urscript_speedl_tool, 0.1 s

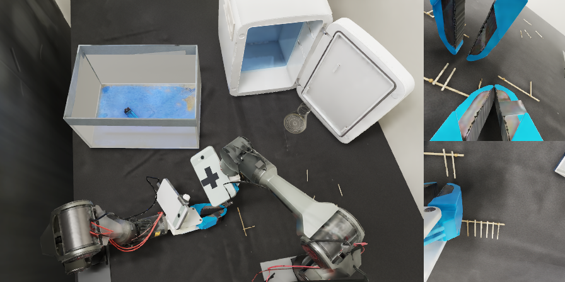R 64 937 201, -7 100 -1, -40 -2 92, 13. L 45 949 126, 84 46 28, 50 -46 -74, 0. Camera 968, 1 93 36, 100 -1 0

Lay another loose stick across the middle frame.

speedl(in_tool([-0.125, -0.034, -0.026, 0.03, -0.05, -0.53]), a=5) # right
rq_move(229) # right
speedl(in_tool([0.000, 0.000, 0.000, 0.00, 0.00, 0.00]), a=5) # left
rq_move(255) # left
